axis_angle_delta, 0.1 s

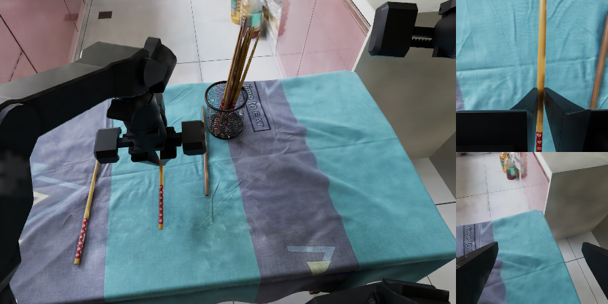R 329 -350 287, 72 -26 -65, -33 -94 2, 86. L 352 67 59, 7 -3 -100, -10 -99 2, 5. Camera 14 8 550, 56 -13 -82, -20 -98 1

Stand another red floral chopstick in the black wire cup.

right rotation: 0.09 -0.40 -0.91 0.1
left position: 2.1 -2.6 4.9; rotation: -0.35 -0.83 -0.44 12.3; gripper: 0.0
